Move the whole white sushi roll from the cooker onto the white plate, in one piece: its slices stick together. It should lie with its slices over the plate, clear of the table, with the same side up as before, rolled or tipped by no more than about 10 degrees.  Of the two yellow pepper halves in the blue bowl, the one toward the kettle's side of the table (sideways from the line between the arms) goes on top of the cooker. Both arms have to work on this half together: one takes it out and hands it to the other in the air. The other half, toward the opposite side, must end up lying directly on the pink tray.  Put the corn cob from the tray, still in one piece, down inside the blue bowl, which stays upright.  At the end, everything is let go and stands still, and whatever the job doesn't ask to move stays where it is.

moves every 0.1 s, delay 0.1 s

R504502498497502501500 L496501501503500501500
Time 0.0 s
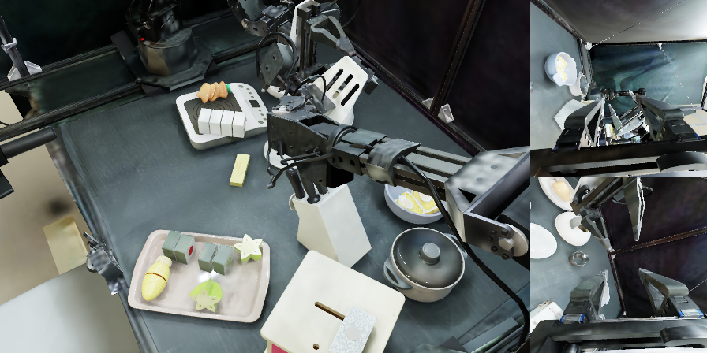C550 R536620396553537576551414506059 L534621410571497430497400501059

R508503496495503501500 L491501502506500501500
R517507493491506502500 L482502504512501503500
R523508491488508503500 L475502504516502503500
R528510488485510505500 L467504506519503504500
R531510488485511506500 L463508507521504504500
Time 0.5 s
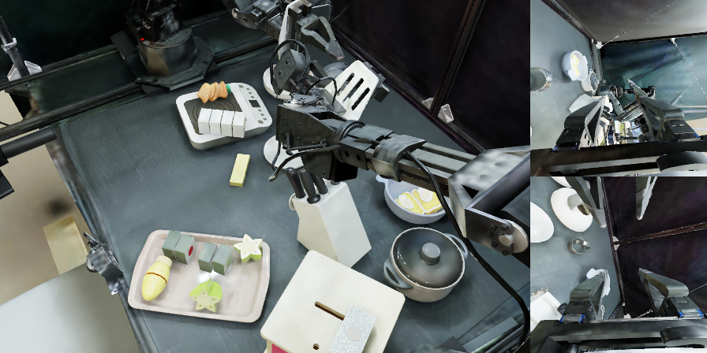C550 R542625393559547566552416515059 L528624411570512430503401486059

R532514487484512507500 L461509509521505505500
R531515487484512507500 L460511509521506505500
R520507492491508506500 L473507506514505503500
R518510493491507506500 L473509506514506503500
R519515491488508506500 L469512507516507503500
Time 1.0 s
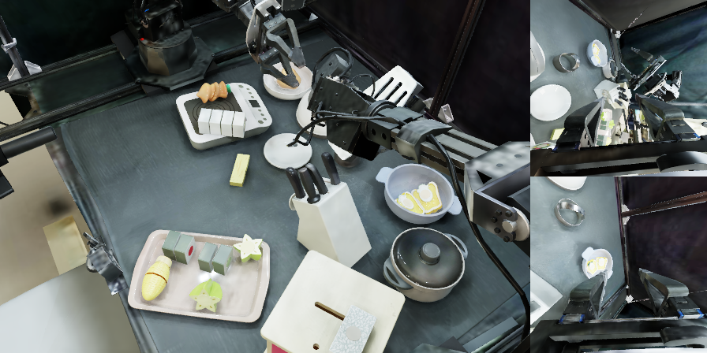C550 R556633387563565542561425524059 L513628415563536432508409459059

R515511494491506505500 L476509506513505502500
R518514494490508506500 L474509505514506503500
R518518493487508507500 L471512507516508504500
R522524491485510509500 L465515507519510505500
R523525492484510510500 L466514506518510506500
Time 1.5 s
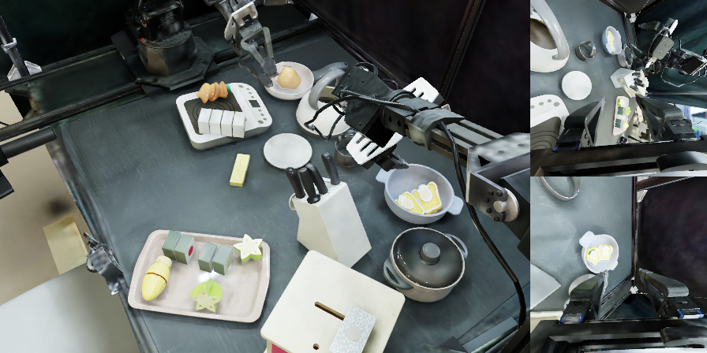C550 R564641382561576521570435531059 L500634418554555437507422438059

R519527492485510511480 L469513506519510506500
R516528493485510512480 L472511505519511505500
R512527496487508512480 L475511504519510505500
R509526497488507512490 L477510504519510505500
R506519500491506510494 L480511503520510505500
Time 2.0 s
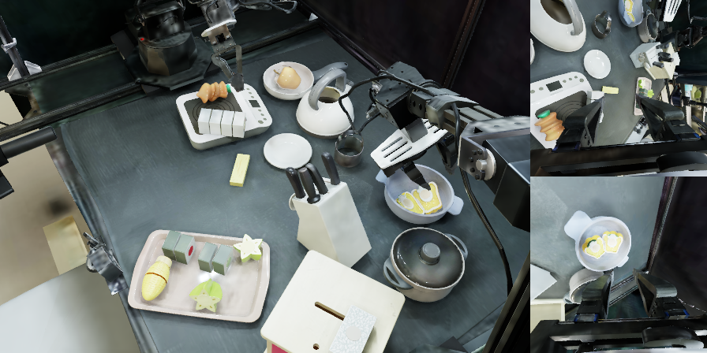C550 R573655378549587492583455533035 L486641422539577449503444417059

R503514501494504508500 L482511503520510505500
R500506503498502505500 L484511502520509506500
R498500504 L486510502519508506500
R497497505 L493505500512505504500
R498497505 L494505500511505504494
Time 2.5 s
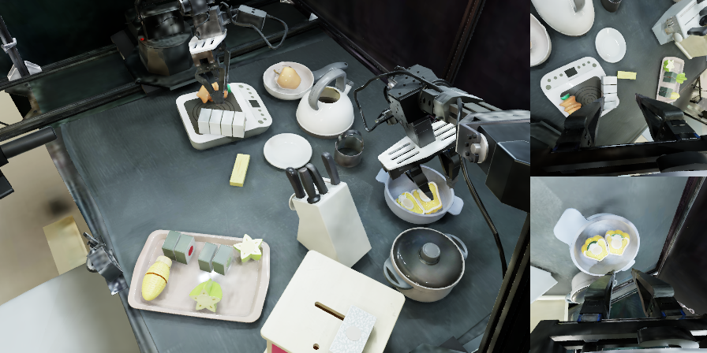C550 R575660377542589483588465531031 L478648425525592470495470405059

R498497504 L495505500512505504494
R498498503 L495505499512505503500
R498498502 L496504498511504503500
R500498502 L497504498511504503500
R500498502 L498505499511504503500
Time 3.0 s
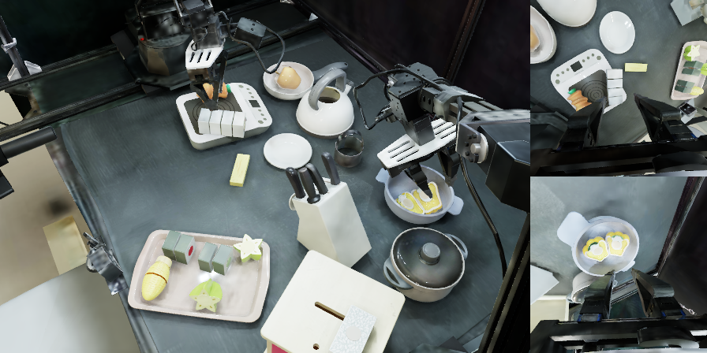C550 R575660377541590483588465531031 L475651426518597486490487401053

L499502499508503502500
L498501499506502502500
L499501498506502502500
L500500497504502501500
L501498497
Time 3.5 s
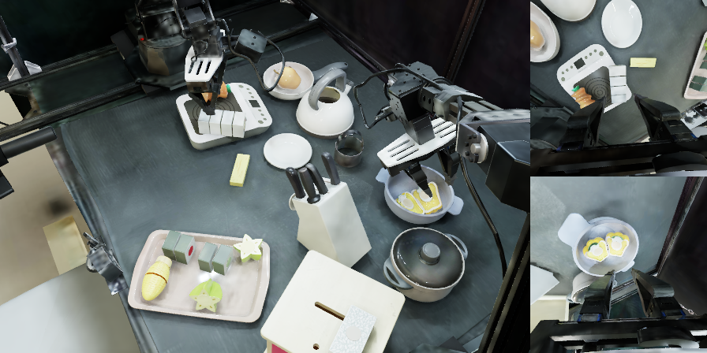C550 R574659378541590484588465531031 L474653426513599497487499401053

L502497497
L502496496
L502497496
L502497497
L502498497
L501499499
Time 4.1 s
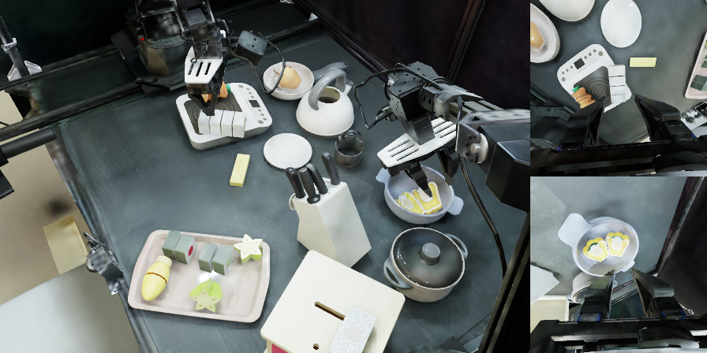C550 R574659378541590484588465531031 L474653426513599498486499401053

hold
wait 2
R499507502500502500500 L503505501
R496514506501503500500 L507511502
R496521508501505500500 L510519503
R496525508500506501500 L511526505501498500500
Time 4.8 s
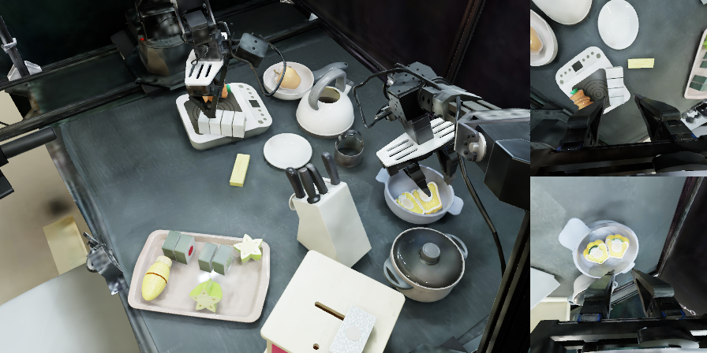C550 R574661379541590484589465529031 L475654425514599497484499401053

R499525508500504501500 L509530507501497500500
R501523505 L506528505
R503517503 L504520505
R504515502 L503517506
R504515502 L503516506
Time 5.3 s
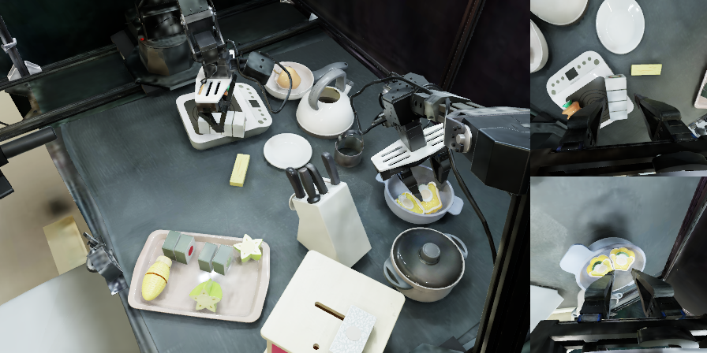C550 R574668382539591484590466526031 L478664425514599497484499401053

R504513501 L502514506
R503511501 L501509506
R503510501 L501505505
R501509500 L500505507
R500508498 L501503506
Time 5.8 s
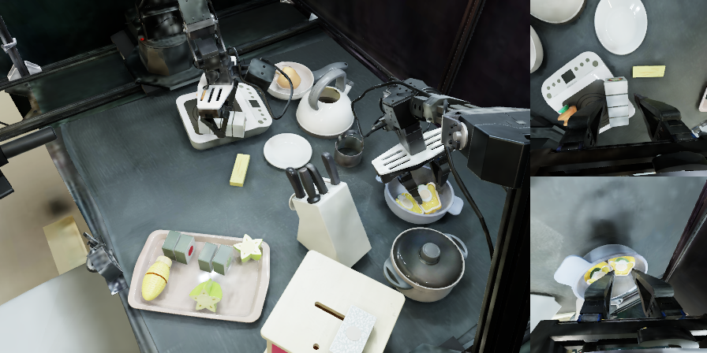C550 R575671383539591484590466526031 L478667424514599497484499401053

R499508498 L501503506
R498508498 L501503506
R498510498 L500503505
R499512498 L500501502
R500513499499500499513
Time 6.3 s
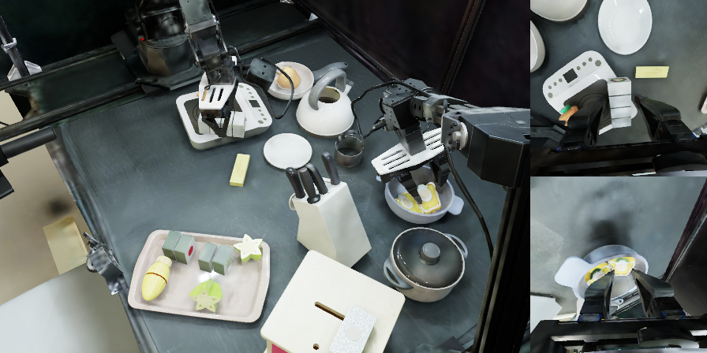C550 R575672383539591484590465525031 L479668426514599497486499401053

R501515499498500500513
R501515499498500500522
R500510497498501500515
R500508497499501500510
R501509496498501500508
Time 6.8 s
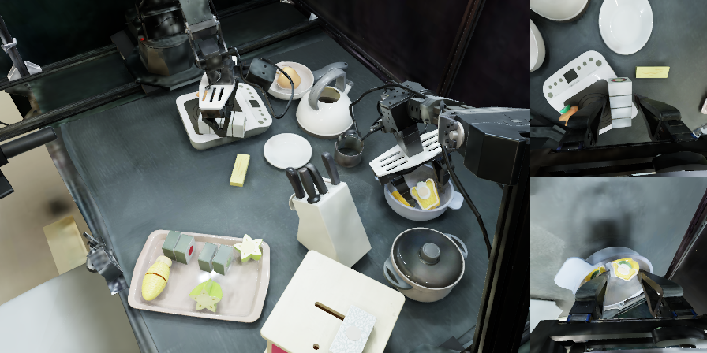C550 R574673384539591484590465526049 L479668426514599498486499401053

R501509496498501500508
R501509496498501500507
R501510496
R501509496
R501509496
R501509496
R501509496
R501509496498501500496
R501509496
R501509496
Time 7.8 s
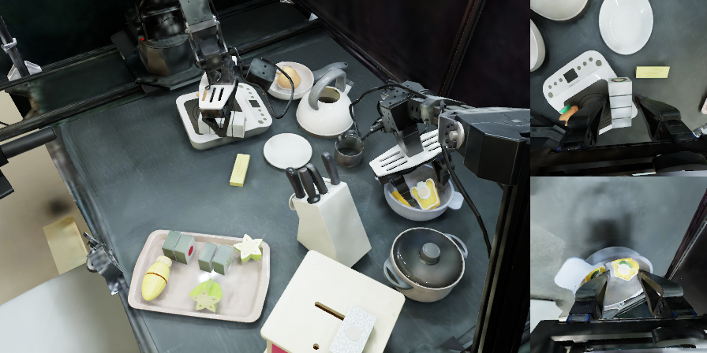C550 R574673384539591484590465526048 L479668426514599498486499401053

R502507496
R501507496
R501506497
R501506497
R501506497
R501506497
R501506497
R501506497
R501506497
R501506497
R501506497
R501506497
R501506497
R501506497
R501506497
R501506497
R501506497
R501506497
R501506497
R501506497
R501506497
R501506497499501499474 L500500500500500500465
R501506497499501499474 L500500500500500500465
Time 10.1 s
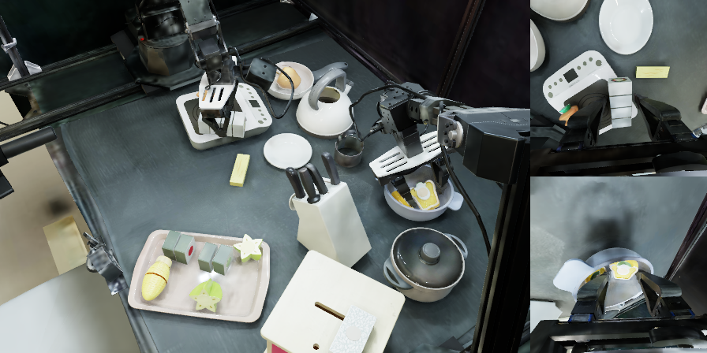C550 R574674384539591484590465526045 L479668426514599498486499401047

R501506497499501500476 L501500500500500500478
R500507497499500500476 L500500500500500500482
R501506497499500500476 L500501501500500500482
R501506496 L500500499500500500482
R500497497 L500492500
R501488497 L500483500
R499470497 L501466498
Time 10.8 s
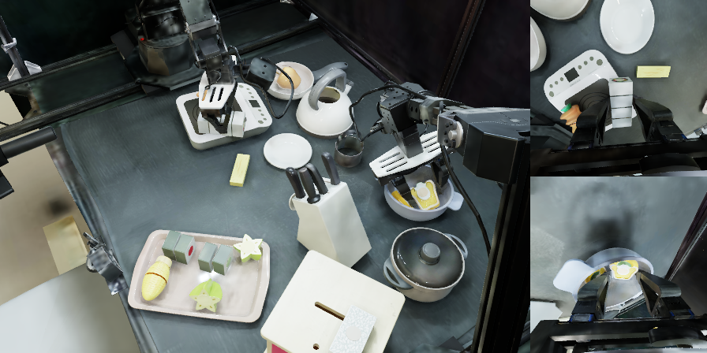C550 R574674383539590483590466526045 L478666427513599499487501401037

R496452500 L501454497
R494445503503500500490 L509458495498505499490
R492447504505499501490 L516468493497509499490
R490451503505498502490 L522476491496511499490
R491466503504498501490 L517484494496507499490
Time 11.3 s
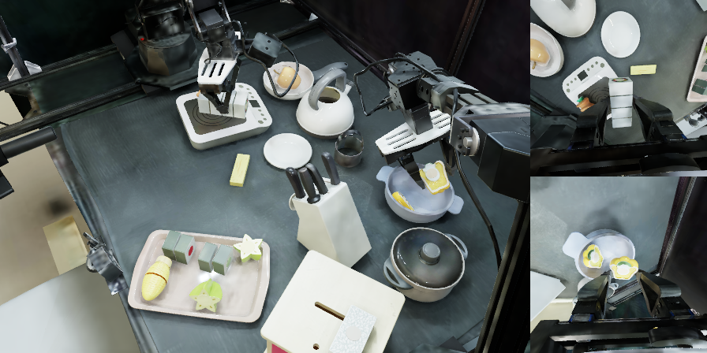C550 R574657383539591483591466525045 L481653426513599497479499402037

R488472503509496503490 L523489492497509498490
R485476502513494504490 L532492487497513498490
R484478501514494505490 L534494487497513498490
R483480500514494505490 L536500488498513498490
R481480499515493506490 L538503486499515498490
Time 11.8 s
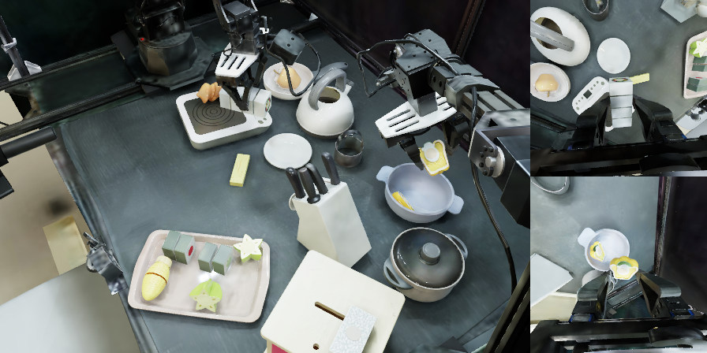C550 R570647383535594498591466524045 L492650422514599491463497407037

R484483499513494505490 L533504487500513499490
R481481500515493505490 L532508488500514500490
R478480500517492506490 L534512488501517499490
R474477500520491508490 L530516488501518500490
R473477500520491508490 L524517490501518500490
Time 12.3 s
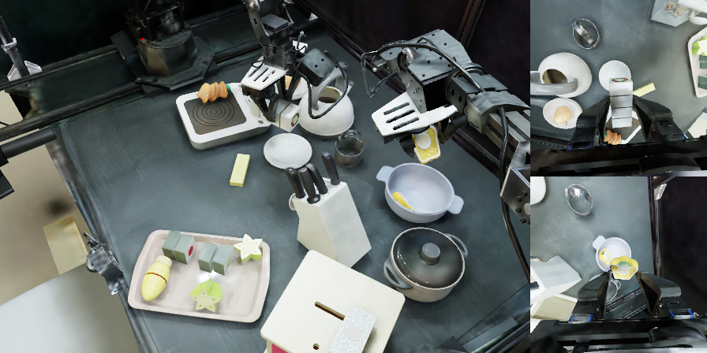C550 R563637384525593526592468524045 L507655418512599490438499421037

R472478499520491509490 L516513492500514500490
R471479499519491509490 L512509494500510500490
R469480500519491509490 L506503494499505500490
R468481500519490509490 L505499496
R466482499519490510490 L504496496
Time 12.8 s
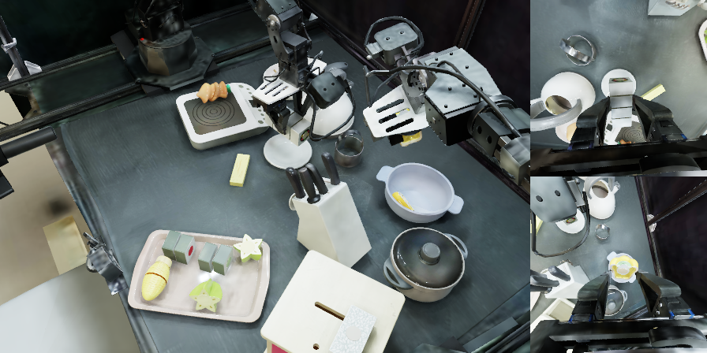C550 R554628384511584553593472525045 L511660417509599490428500431037

R466482499519491510490 L504497497
R465482499518490511490 L504496496
R463484499518490511490 L503497496
R462484499518490511490 L502498497
R460485499517489512490 L501497498
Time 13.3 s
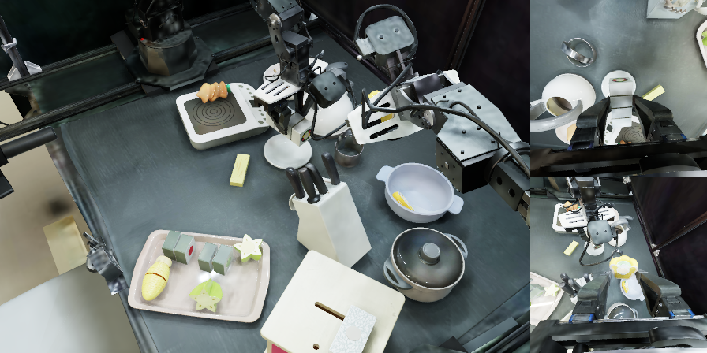C550 R541619384492565575593478530045 L512660416509599489428499431037

R459487498516489512490
R459488498515489513490
R457490498515489513490
R457491498515490514490
R457494498514490515490
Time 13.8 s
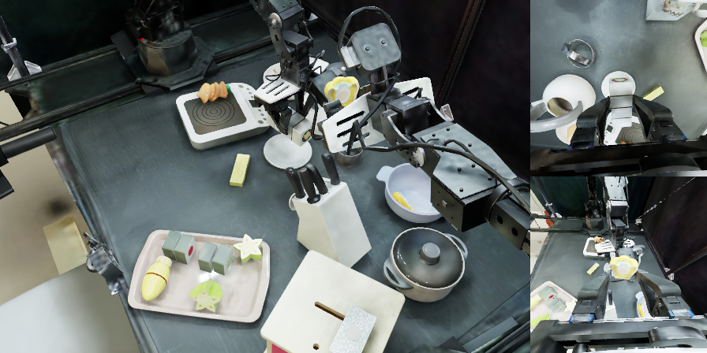C550 R525612383470541586591486539045 L512659416509599489428499431037

R460498497511491513490
R468502498508493510490
R474505498506494509490
R478507499505495508490
R481507499504496506490
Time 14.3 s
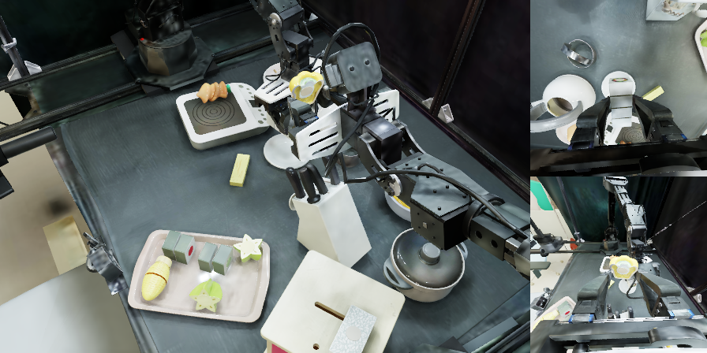C550 R512609383456519587589494546045 L512659416509599489428499431037

R482507498503496505490
R485507498502497504490
R489506498501498503490
R489507498501498503490
R488507498501498503490
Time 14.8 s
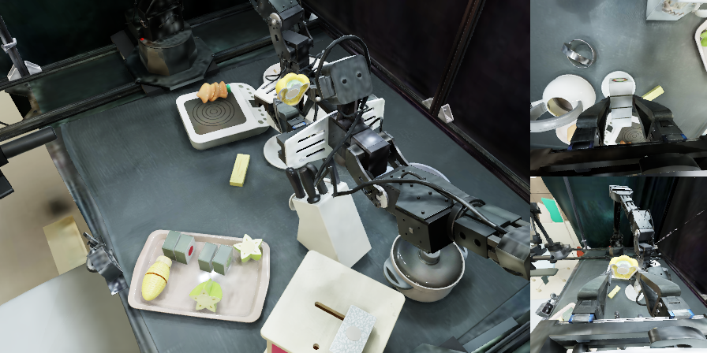C550 R507610383452511587587499549045 L512659416509599489428499431037

R487509498501497503490
R489508498501497502490
R492507498
R494507499
R495506498
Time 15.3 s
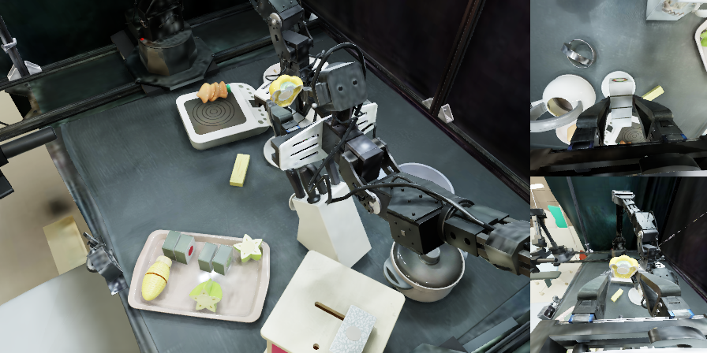C550 R505610383450507586586500550045 L512659416509599489428499431037

R495508498
R495506498
R496505499
R498502499
hold
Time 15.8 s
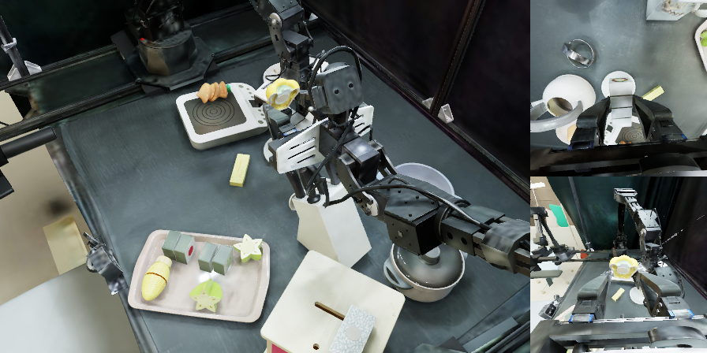C550 R503612383449508586586500551045 L512659416509599489428499431037

hold
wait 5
L500508501
L500516501
L499523501
L497528503
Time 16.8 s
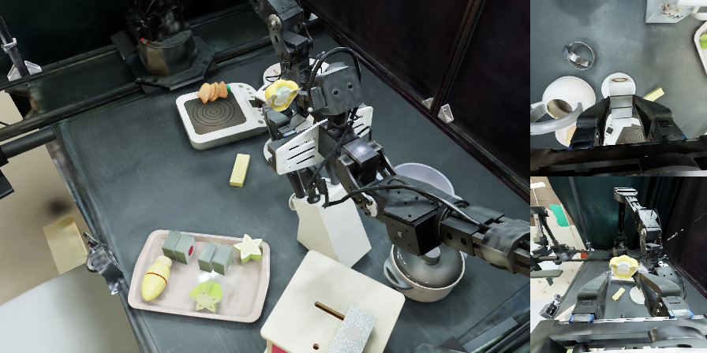C550 R503612382449508586586500551045 L512660415511599487428499431037

L497522503
L497520503
L497519503
L498520503
L498517504
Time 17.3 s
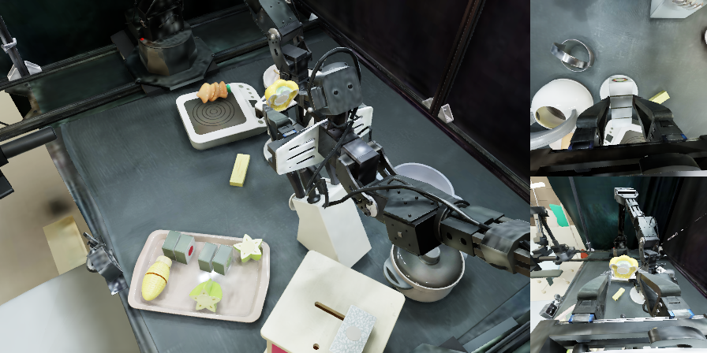C550 R503612382449508586586500551045 L512666415511599487428499431037

L497517503
L497516504
L497518504
L497517504
L497514504
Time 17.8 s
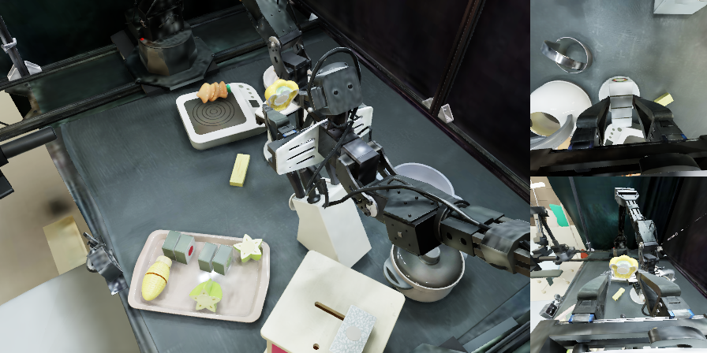C550 R503612382449508586586500551045 L513670415511599487428499431037

L497512504
L497510504
L497509504
L497508504
L496509505
L497507504
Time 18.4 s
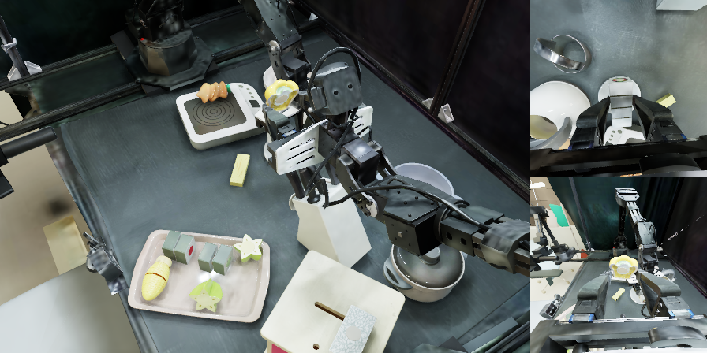C550 R503612382449508586586500551045 L512672415510599488428499431037

L500504502
hold
hold
hold
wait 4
L500499500500500500523
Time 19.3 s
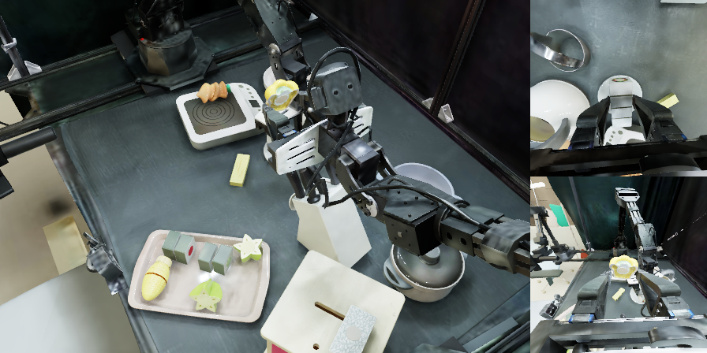C550 R503612382449508586586500551045 L512673416510599489428499431037

L500500500500500500523
L499500500500500500517
hold
hold
hold
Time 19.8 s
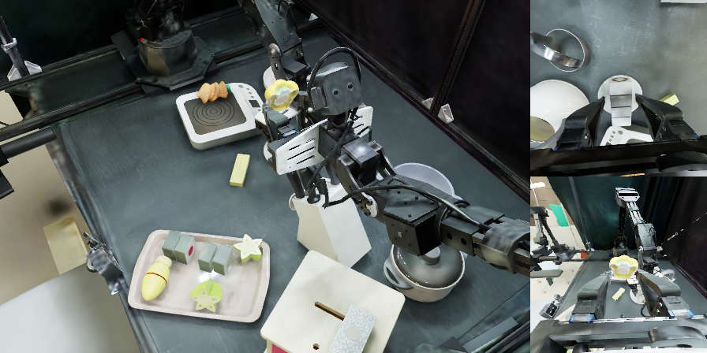C550 R503612382449508586586500551045 L512673416510599489428499431058

hold
L499491500
L499481500
L499463501
L500450499
L500443495495500493500
L499443493492501488500
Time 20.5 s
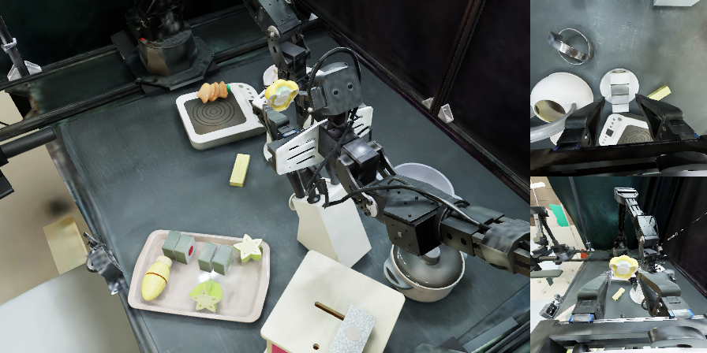C550 R503612382449508586586500551045 L511663418509599490428500431058

L498449487488502484500
L494458485486503482500
L493463484485503482500
L493465484484503483500
L493466483484504483500
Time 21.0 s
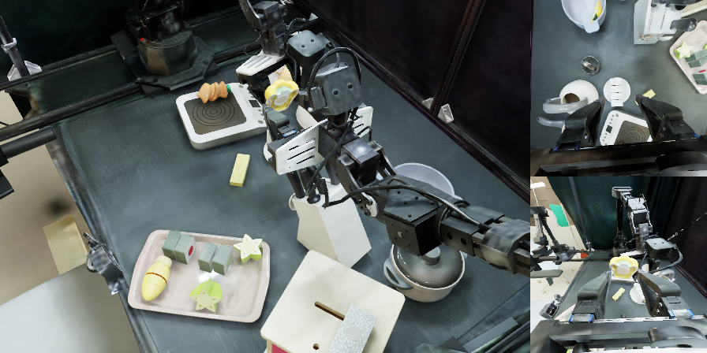C550 R503612382449508586586500551045 L510645414531591472427504431058

L493465482483504484500
L492465481483505484500
L491466481482505485500
L490466480482506486500
L490467480482506487500
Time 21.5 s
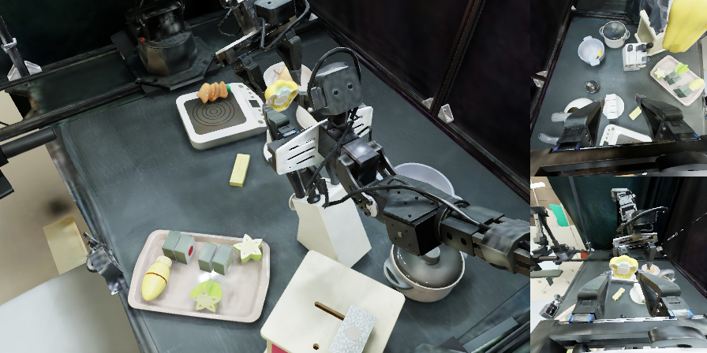C550 R503612382449508586586500551045 L507630407548572449425503434058

L489467478481507488500
L489468478481507489500
L488468478480508490500
L488469478481509490500
L488469478480510491500
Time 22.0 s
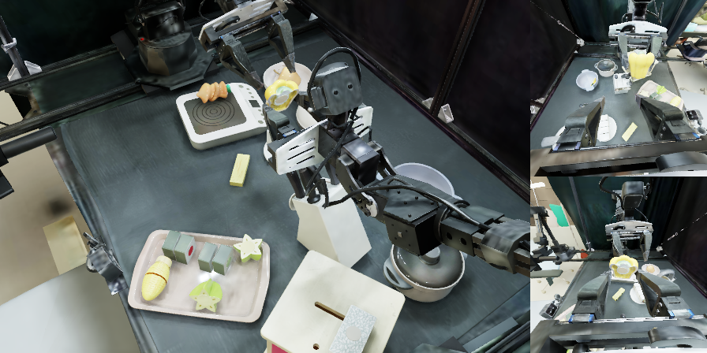C550 R503612382449508586586500551045 L503615399552542426419498441058

L487471478480511492500
L489475481481511494500
L491478484483511495500
L494486488488509495500
L497492492492506496500
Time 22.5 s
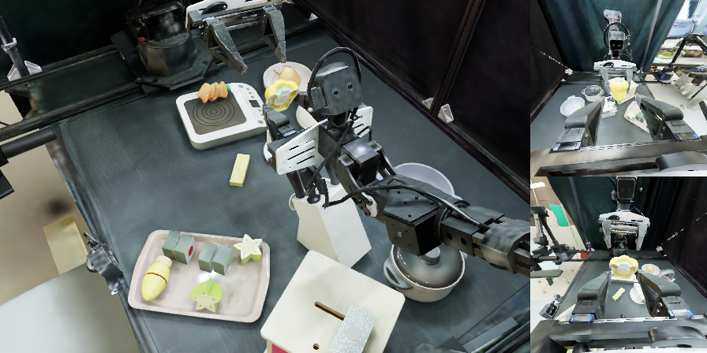C550 R503612382449508586586500551045 L499604392544517412411491454058

L499499495496503499500
L501502497
L502504498
L502504498
L502504498
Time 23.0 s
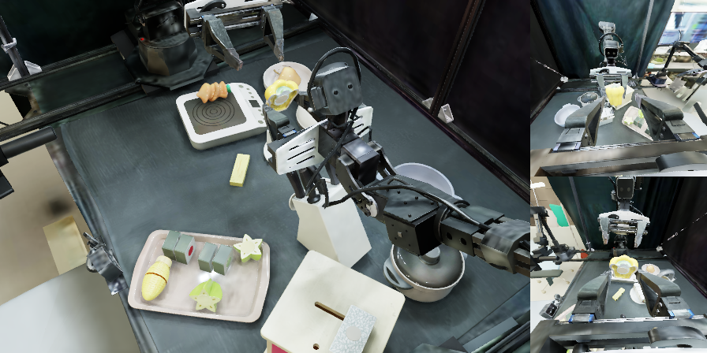C550 R503612382449508586586500551045 L498602391540511409409491459058

L502503498
L502501499
hold
hold
hold
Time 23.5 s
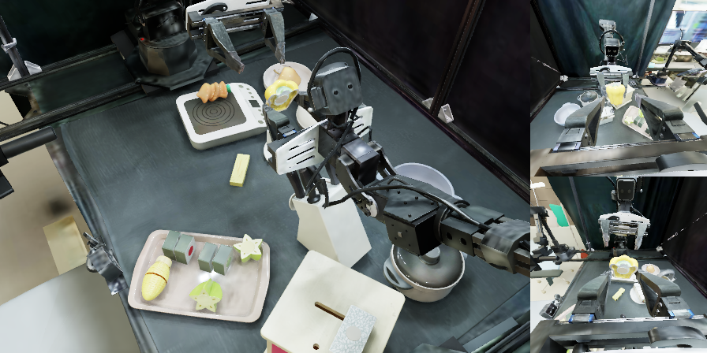C550 R503612382449508586586500551045 L498603390541511409410491458058

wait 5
L505502498497500498500
L510504496494499497500
L513506492495499498500
L511506488497499500500
L507505490
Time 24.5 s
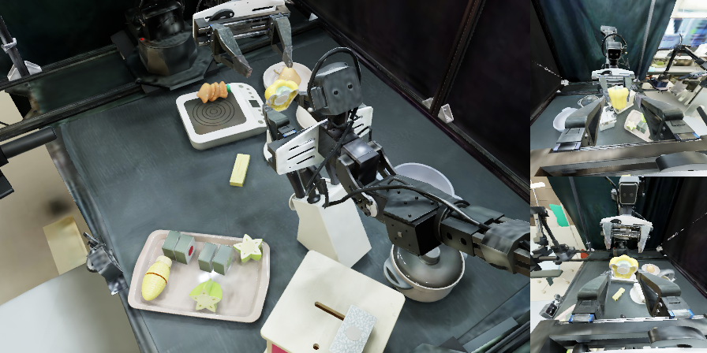C550 R503612382449508586586500551045 L501604388541506409410491458058

L505500490
L504499488
L503499488
L501498490
L499498491
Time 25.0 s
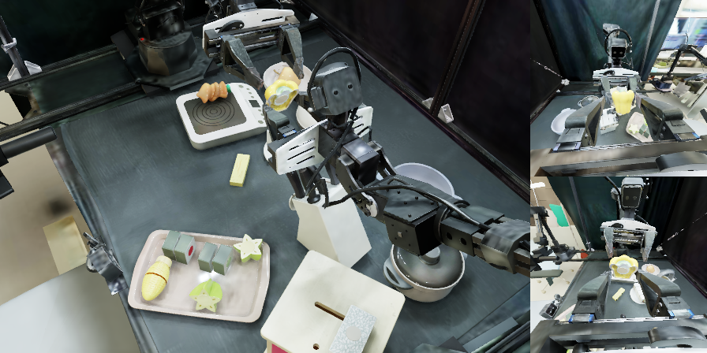C550 R503612382449508586586500551045 L505606384543506410410490457058

L498497490
L499497490
L500498490
L500498492
L499498495
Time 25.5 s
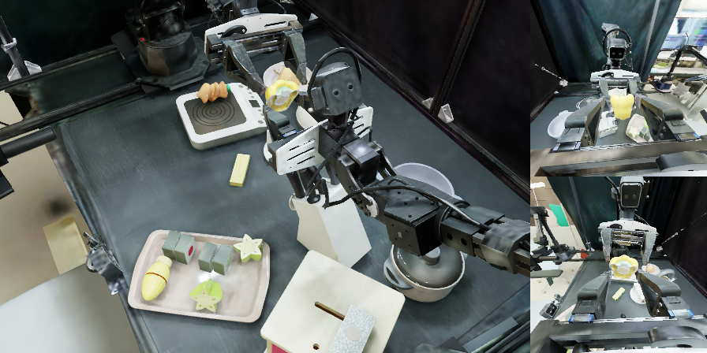C550 R503612382449508586586500551045 L506606381542505409410490458058

L499499497
L498498498
L497498498
L497498498
L497498499
L498499499
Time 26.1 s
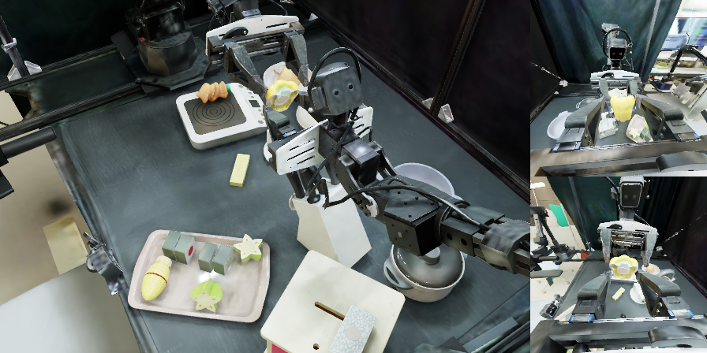C550 R503612382449508586586501551045 L506606380542505410410490457058

L498498499
L498497499
L498499499
hold
hold
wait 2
